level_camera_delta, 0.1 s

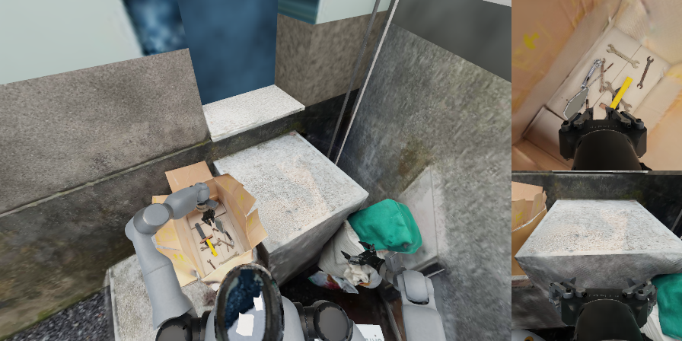R 421 974 401, -34 59 73, 90 -1 43, 102. L -289 1141 613, 5 100 -4, -39 -2 -92, 26. Camera 1319, -2 74 68, 100 2 0

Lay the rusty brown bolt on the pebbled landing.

L488546540504495505501
